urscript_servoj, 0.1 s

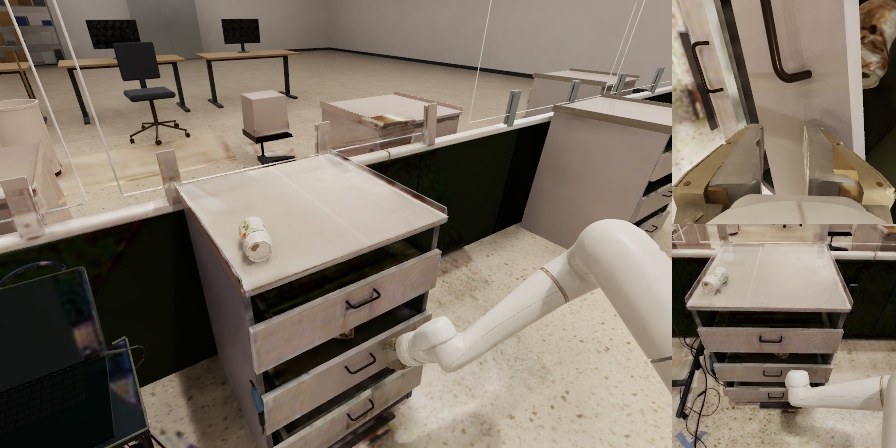R joints -13 58 56 97 -107 49 19, 646 -63 365, 65 6 -76, 75 -20 62, 32. Camera 129 490 1244, 71 -49 -50, -57 -82 0
servoj([-0.2244, 1.0176, 0.9703, 1.6862, -1.8653, 0.8568, 0.3246])
rq_move(205)

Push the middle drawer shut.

servoj([-0.2358, 0.9927, 0.9941, 1.7317, -1.8740, 0.8922, 0.3488])
